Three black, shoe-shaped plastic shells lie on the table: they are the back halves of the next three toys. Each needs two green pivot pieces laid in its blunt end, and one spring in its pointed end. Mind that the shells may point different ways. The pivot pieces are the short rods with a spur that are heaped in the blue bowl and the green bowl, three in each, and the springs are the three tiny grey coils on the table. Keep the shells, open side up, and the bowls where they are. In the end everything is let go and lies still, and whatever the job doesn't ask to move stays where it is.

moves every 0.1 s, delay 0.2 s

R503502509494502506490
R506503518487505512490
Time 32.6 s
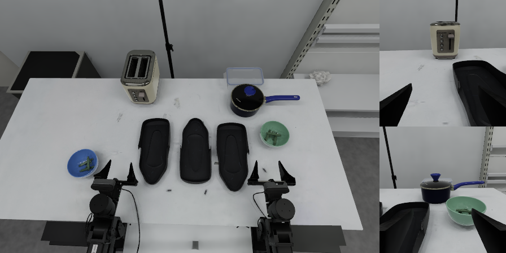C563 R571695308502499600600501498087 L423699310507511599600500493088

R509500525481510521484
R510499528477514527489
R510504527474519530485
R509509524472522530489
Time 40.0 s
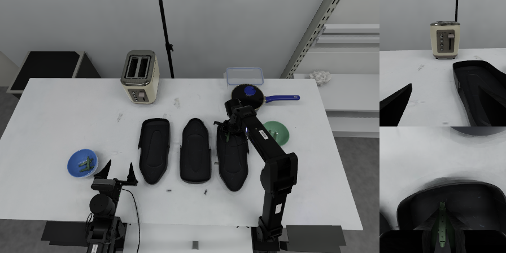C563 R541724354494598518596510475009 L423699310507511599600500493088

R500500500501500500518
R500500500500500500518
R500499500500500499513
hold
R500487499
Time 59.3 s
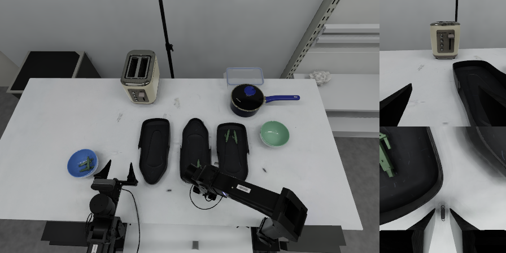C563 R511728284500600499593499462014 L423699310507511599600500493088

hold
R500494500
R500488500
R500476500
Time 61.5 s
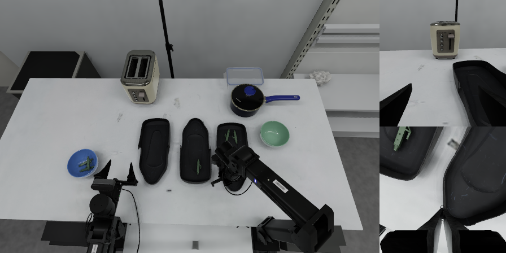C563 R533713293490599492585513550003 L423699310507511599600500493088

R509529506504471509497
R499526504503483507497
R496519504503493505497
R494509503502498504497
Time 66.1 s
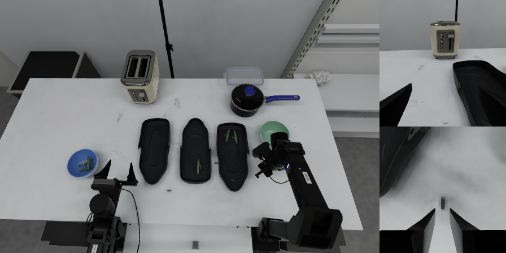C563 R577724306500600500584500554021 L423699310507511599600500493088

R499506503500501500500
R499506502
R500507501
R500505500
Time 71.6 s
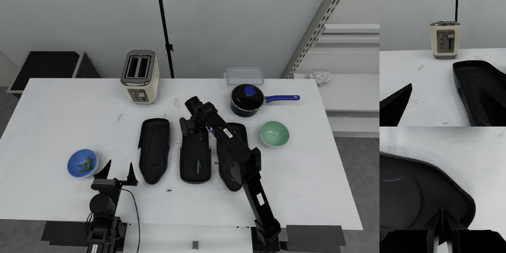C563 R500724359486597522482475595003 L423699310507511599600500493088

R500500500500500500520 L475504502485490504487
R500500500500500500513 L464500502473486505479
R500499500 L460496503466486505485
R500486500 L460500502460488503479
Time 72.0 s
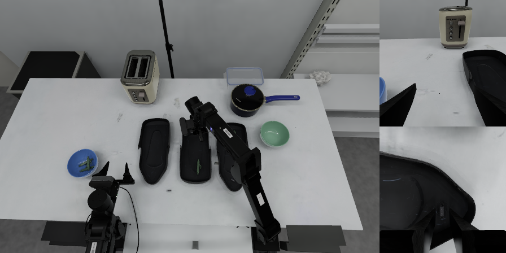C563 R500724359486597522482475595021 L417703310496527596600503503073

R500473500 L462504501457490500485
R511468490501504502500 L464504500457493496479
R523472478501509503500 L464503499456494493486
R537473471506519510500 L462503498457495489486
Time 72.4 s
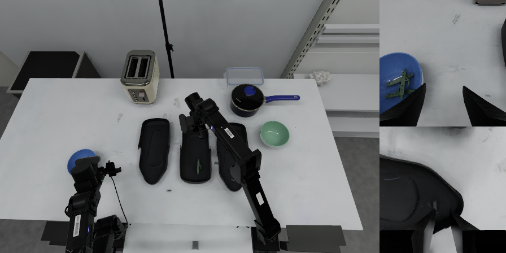C563 R500717359485596524482474595021 L401704311482572567598509516046

R546474468511527515500 L460503497457495486492
R550478466513533520509 L462503496465496486500
R549481467514535523509 L467503495473496487500
R548483469514536525516 L482498496486498492500
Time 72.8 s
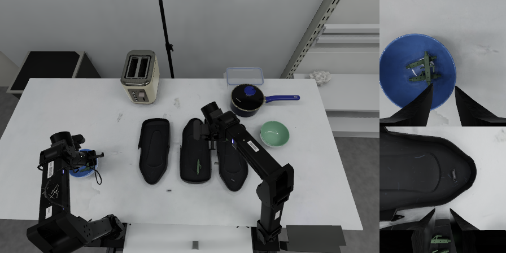C563 R516708345482592534508467594023 L385707312492598516598504521029

R546482470515536527511 L495497497494500496500
R545482470515535528516 L501495500
R546482469514535529511 L500496502
R548482468514534529514 L500497502
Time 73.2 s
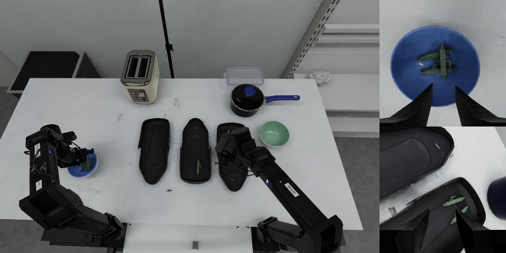C563 R536703330476578558557463573043 L378708311501600498597499524029

R550482467515534528509 L500497502
R551482464515534527500 L500498502
R554483462514534525500
R547487467511530519500
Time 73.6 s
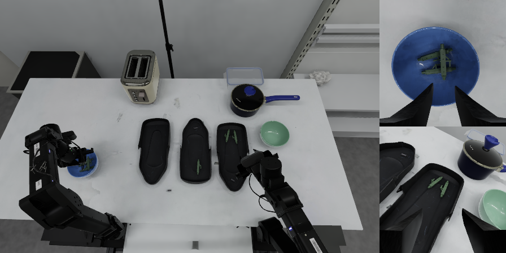C563 R555697315482557580591479535059 L378708311501600498597499523029

R538491472508524513500
R522495484504514507500
R509498494502506503500
R502499499
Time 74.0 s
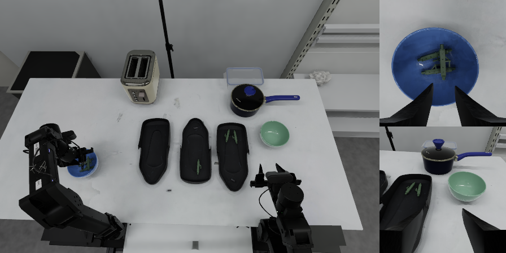C563 R571692304501543590600498500059 L378708311502600498597499523029

R501497500
R501496500
R502496500
R502497500
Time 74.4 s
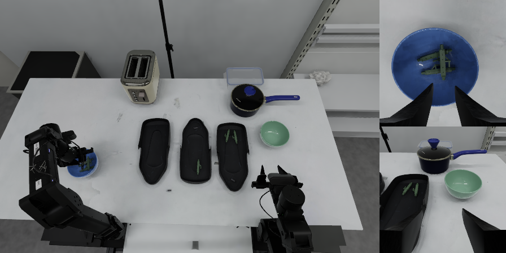C563 R572693303502543590600499498059 L378708311502600498597499523029

R501497500
R500498500
hold
hold
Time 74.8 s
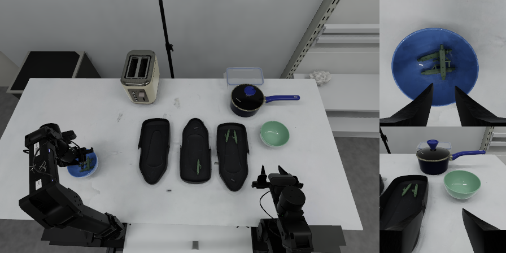C563 R572692303503542591600500497059 L378708311502600498597499523029

hold
hold
L499511499500498500500
L499521498500497501500
L499528497500497501500
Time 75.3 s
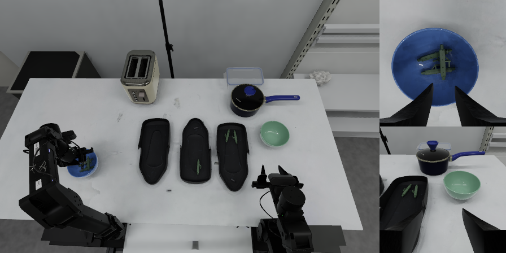C563 R572692303503542591600500497059 L378708311502600498597499523029

L498529497501497501500
L498525499
L498521500
L498514501
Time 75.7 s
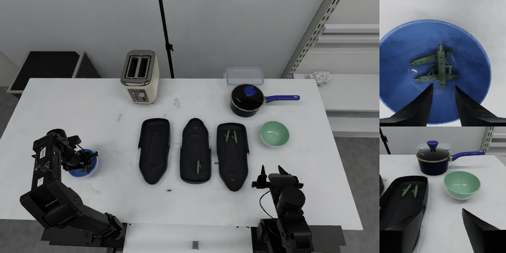C563 R572692303503542591600500497059 L379718310502600497597499525029

L498509500
L498504500500499501471
L499503500500499500471
L499502499500499500486
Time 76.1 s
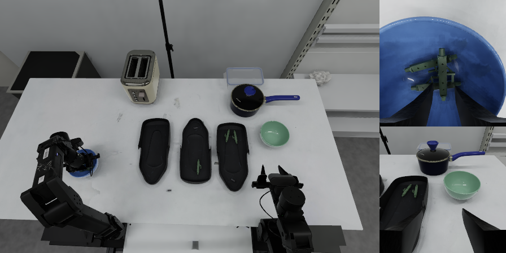C563 R572692303503542591600500497059 L379722310501600498597499526022

L499502499500499500492
L499502499500499500492
L500502499500499500492
hold
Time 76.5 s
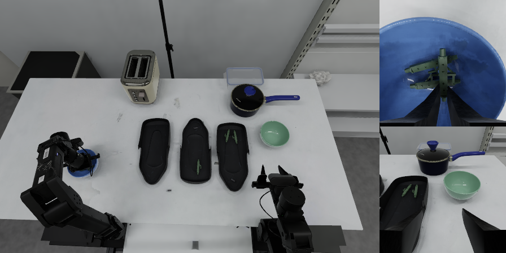C563 R572692303503542591600500497059 L379723310501600498597499526009

hold
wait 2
L500487499
L500474499
L505461503500503501492
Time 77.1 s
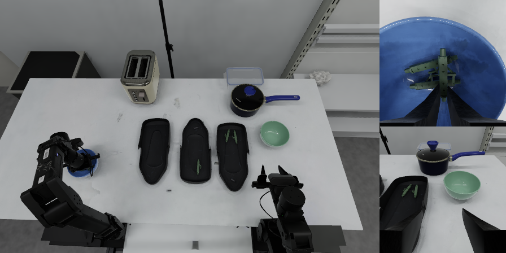C563 R572692303503542591600500497059 L379722310502600499596499526009

L511455506500506501492
L532464515499517500492
L548475523499527500492
L560487529499534500492
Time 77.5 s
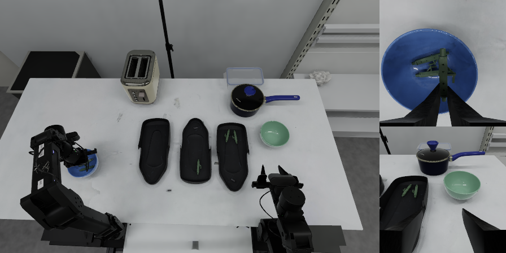C563 R572692303503542591600500497059 L381710313501600499598500521009

L560493532499536500492
L561498533499536500492
L560499533500535500492
L560500533500534501492
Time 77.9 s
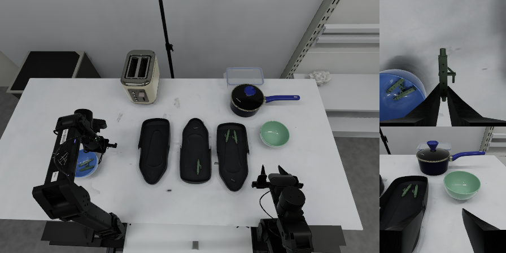C563 R572692303503542591600500497059 L404706325501600498598499478009

L561500533500533501492
L561502533500531501492
L560505532500529500492
L553515529500524500492
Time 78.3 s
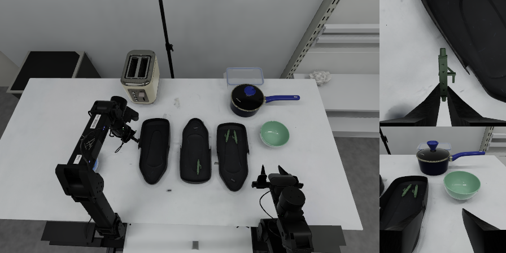C563 R572692303503542591600500497059 L429707339500600498579499439009

L548524525499520501492
L530532516499513501492
L515536507500507500492
L503527504501503500492
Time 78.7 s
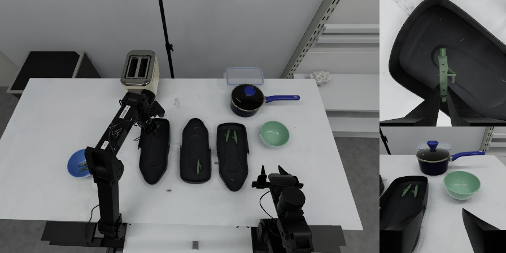C563 R572692303503542591600500497059 L449715350499600497558498419009

L501519504
L500508503
L500502502
hold
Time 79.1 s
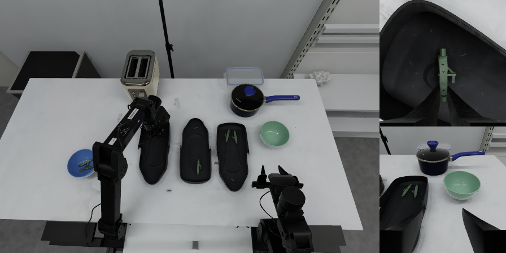C563 R572692303503542591600500497059 L451725351499600497555498417009

hold
hold
L500499500500501500519
L500499500500500500519
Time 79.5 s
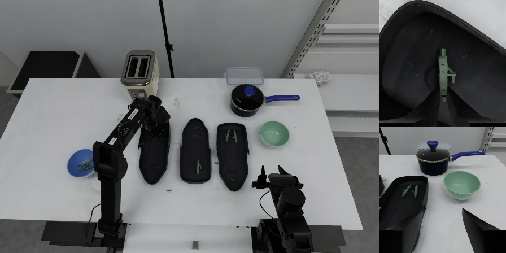C563 R572692303503542591600500497059 L451726351499600498555498416009

L500499500500500500514
L500498500
L500484500
L500471500
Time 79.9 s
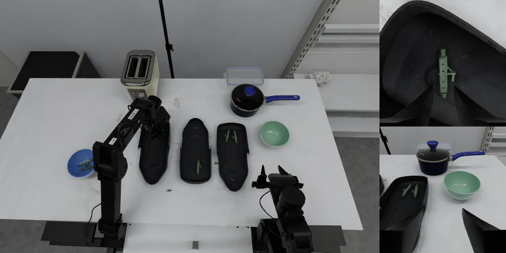C563 R572692303503542591600500497059 L451725351499600498554499416027

L491462495499493500500
L482461488498486501500
L467469480497472501500
L457478476498461501500
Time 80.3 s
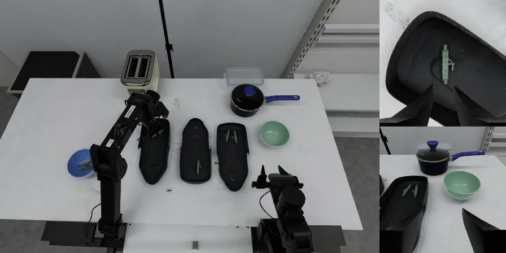C563 R572692303503542591600500497059 L450715351499600498558499418027

L455488475497455502500
L458493477498454502500
L463496479498454503500
L463497481498454503500
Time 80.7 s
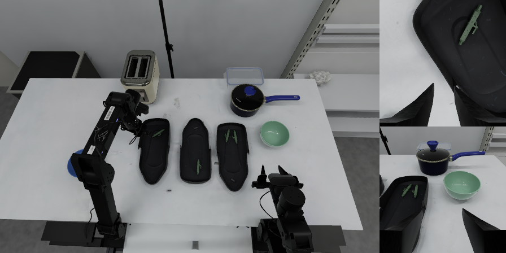C563 R572692303503542591600500497059 L433707343499600494589499455027

L465497482498453503500
L465497481498453503500
L466497481498453504500
L467498481498454504500
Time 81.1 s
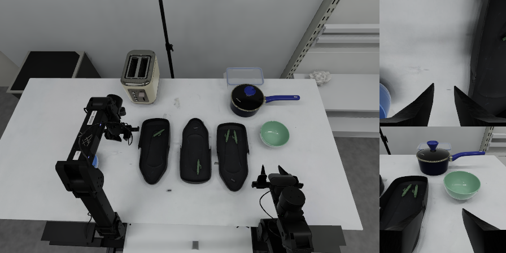C563 R572692303503542591600500497059 L419706335499600490599502511027

L467498481498454504500
L467497481498454505500
L466497480497454505500
L466498479497454505500
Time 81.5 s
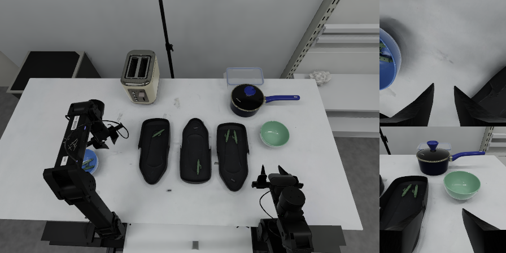C563 R572692303503542591600500497059 L406705328501599488576507564027

L464498478496454505500
L463498478496454505500
L461500477496454505500
L460501476496455505500
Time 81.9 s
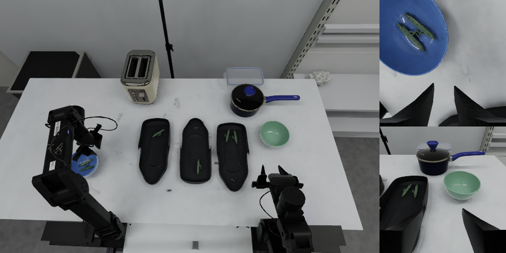C563 R572692303503542591600500497059 L392705321504599485528513595027

L466506479496463504500
L472511482496470503500
L485508490497483502500
L494503495498493502500
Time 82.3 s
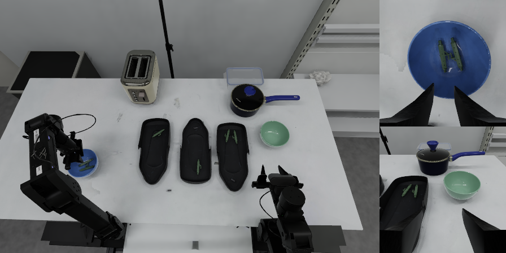C563 R572692303503542591600500497059 L378706313508598484476517596027

L500500498
L500500498
L499500497
L499500497
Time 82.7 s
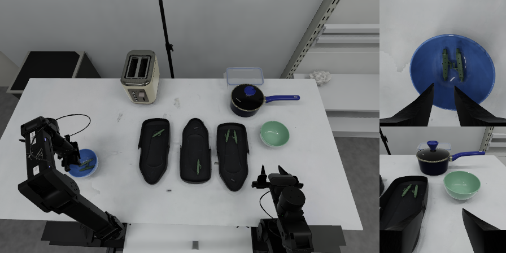C563 R572692303503542591600500497059 L376707312509598484466518592027

L499500497
hold
hold
hold
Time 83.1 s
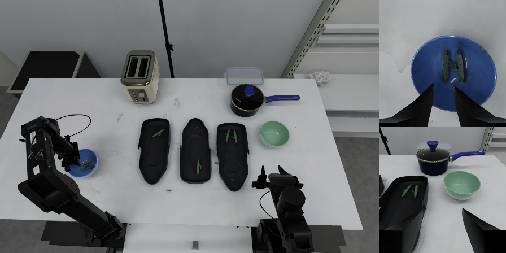C563 R572692303503542591600500497059 L375707311508598483466519592027

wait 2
L504512501500500500496
L507525502
L509532504
L509533504
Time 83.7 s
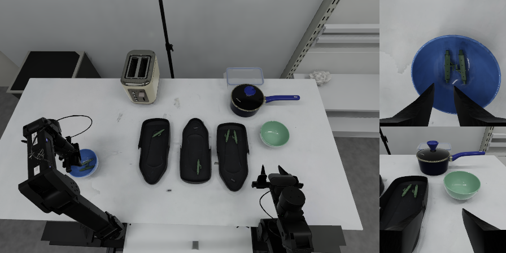C563 R572692303503542591600500497059 L376710310508598482466520592025

L507529503
L504524502
L502516502
L501510502
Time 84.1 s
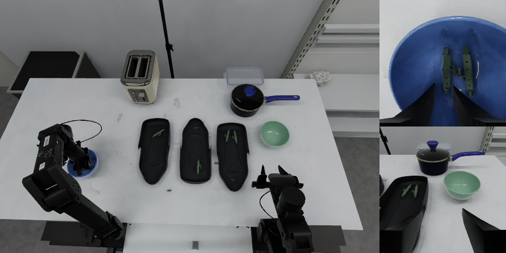C563 R572692303503542591600500497059 L380722310507598481466520592024

L501505502501500499477
L501502501500500499477
L501501501500500499490
L501501501500500499492
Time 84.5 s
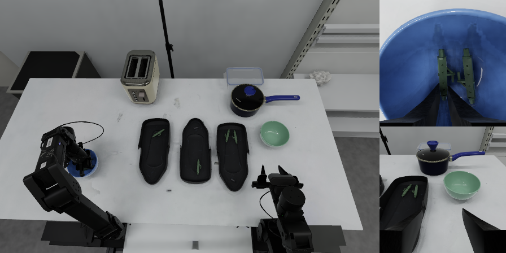C563 R572692303503542591600500497059 L380725310506598482466519592010

L501501501500500499492
L501501501500500499492
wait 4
L501488501
L501475500
L506460503501501501492
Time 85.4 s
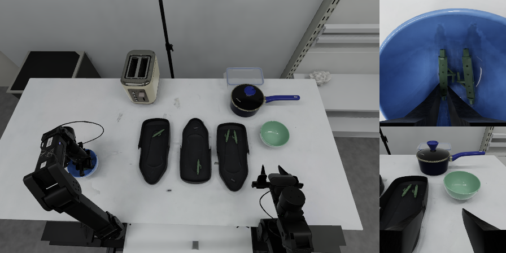C563 R572692303503542591600500497059 L380725311507598482466519592009

L512452505501502502492
L530457516503505503492
L544465525505507504492
L554474532508506505492
